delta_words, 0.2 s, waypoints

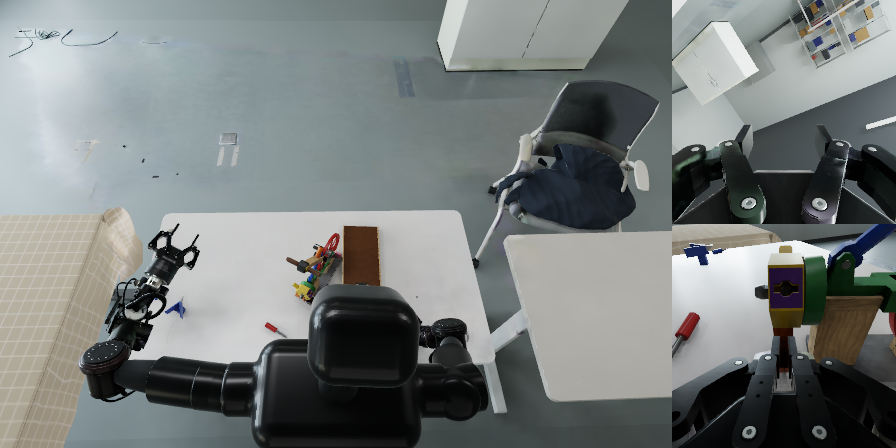R -63 1226 479, -85 29 44, 47 0 89, 10. L -435 987 604, 32 -1 95, -82 -50 27, 61. Camera 1267, 1 84 54, 100 -2 0

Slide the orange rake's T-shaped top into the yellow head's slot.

R right 1 away 2 tipaway 0 close 10 L right 0 tipaway 0 open 1
